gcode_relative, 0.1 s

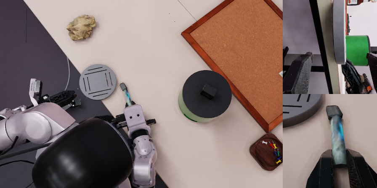R 175 106 9, 31 83 -46, 94 -35 0, 13. L 55 238 9, 98 -17 -13, 11 -9 99, 52. Camera 97 -49 931, 13 17 -98, 79 -61 0

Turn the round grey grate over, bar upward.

T1 G91 G1 X0.0 Y-0.3 Z0.0 A0.0 B-0.2 C0.1 S0.0
T2 G91 G1 X0.0 Y0.0 Z0.0 A0.0 B0.0 C0.0 S50.2
